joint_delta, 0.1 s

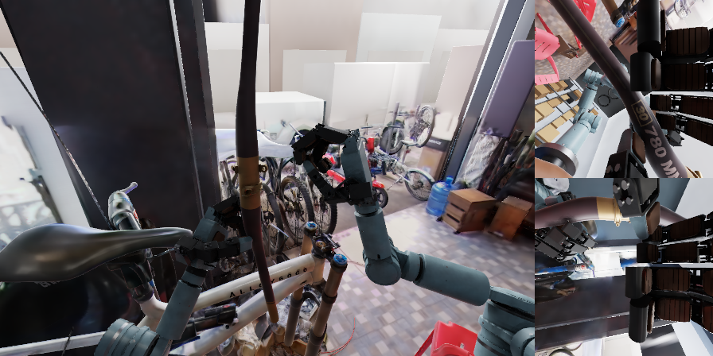R joints 146 -66 25 87 -114 -62 -4, 402 -160 1547, 46 85 -27, -59 6 -81, 0, tips -67 -89 87, -67 -94 100, -41 -93 88, -14 -81 61, 5 -92 53. L joints -112 -105 -65 70 21 34 77, 389 -83 1413, -59 -81 0, 77 -56 31, 28, tips -72 79 103, -75 123 111, -47 120 105, -12 82 60, 8 92 53. Torso joints 371. Base. Head -15 25. Camera 43 -13 1697, 87 -23 -44, -26 -96 -1

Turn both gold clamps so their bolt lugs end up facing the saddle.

R494499511512501516495500t500500500i500500500m500500500r500500499l500500500 L500500500501500500500472t499501500m500500500l500500501
